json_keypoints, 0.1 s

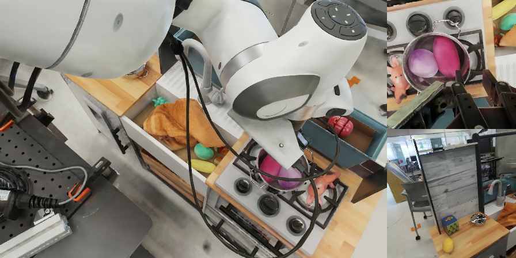R 634 -361 184, 0 -1 -100, 13 99 -1, 31. Camera 323 -401 766, 34 29 -90, 65 -76 0
{"arm": {"points": [634.0, -360.3, 304.1, 631.0, -386.2, 184.2, 637.4, -336.0, 183.9]}}

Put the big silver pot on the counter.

{"arm": {"points": [640.8, -363.8, 299.3, 638.2, -388.2, 179.2, 643.3, -338.6, 179.4]}}
